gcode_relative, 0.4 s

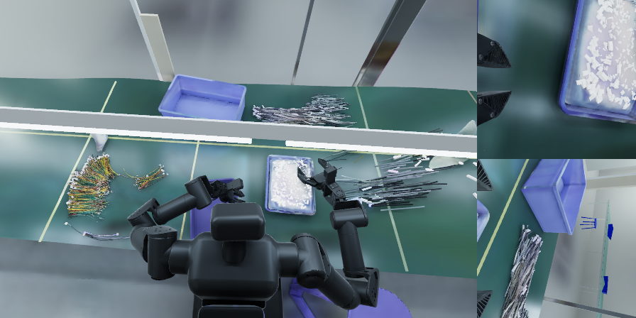R 490 -320 275, 86 41 -30, 44 -90 5, 108. L 352 -11 90, 10 -59 -80, -98 -18 0, 30. Camera -110 -24 1345, 49 3 -87, 5 -100 -1

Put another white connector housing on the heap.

T2 G91 G1 X-3.3 Y51.3 Z-4.1 A6.8 B1.2 C-0.8 S30.5
